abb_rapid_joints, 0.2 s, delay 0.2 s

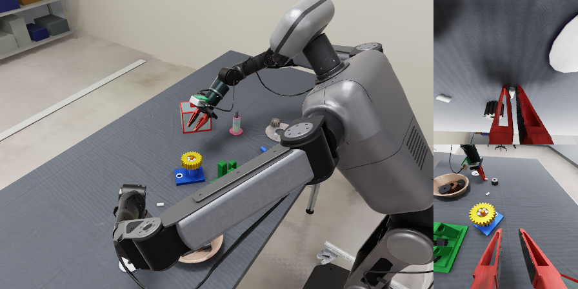R joints 25 147 -82 -1 -30 -24, 504 -27 155, 21 79 -58, 98 -19 9, 29. L joints -14 118 -76 31 57 139, 438 391 14, 25 -6 -97, 19 98 -1, 9. Camera -140 808 906, 42 -66 -63, -84 -54 0
T_ROB_R: MoveAbsJ [25.0,147.1,-81.7,-1.2,-30.5,-24.5], vmax, fine, tool0;
T_ROB_R: g_MoveTo 29.1;
T_ROB_L: MoveAbsJ [-13.6,118.3,-76.2,30.9,56.7,138.7], vmax, fine, tool0;
T_ROB_L: g_MoveTo 9.1;

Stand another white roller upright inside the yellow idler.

T_ROB_R: g_MoveTo 29.5;
T_ROB_L: MoveAbsJ [-15.9,117.0,-74.0,29.5,58.8,138.6], vmax, fine, tool0;
T_ROB_L: g_MoveTo 0.0;
